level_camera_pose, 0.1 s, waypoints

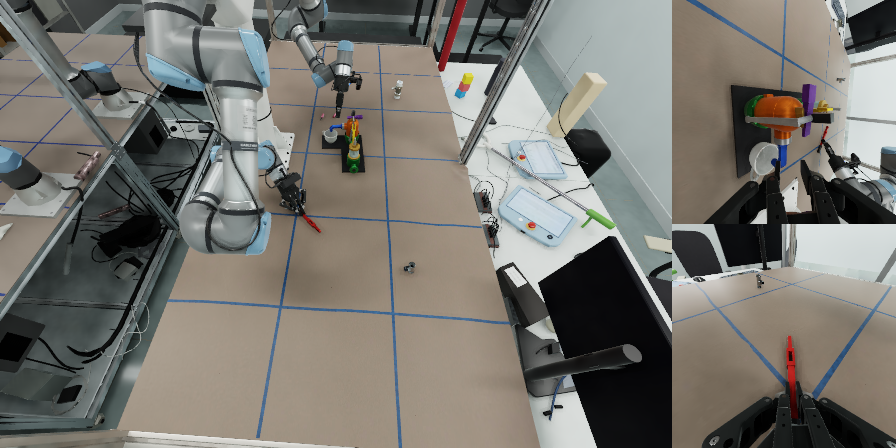R -134 992 731, 46 71 -53, -75 0 -66, 12. L 22 862 1235, -10 70 -71, 1 -71 -70, 33. Camera 1009, 1 83 56, 100 -1 0
R467748433546571447425500434012 L505715559490570429501429430033

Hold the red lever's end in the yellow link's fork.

R466748433546571447425500434000 L506715559489569428501428431033
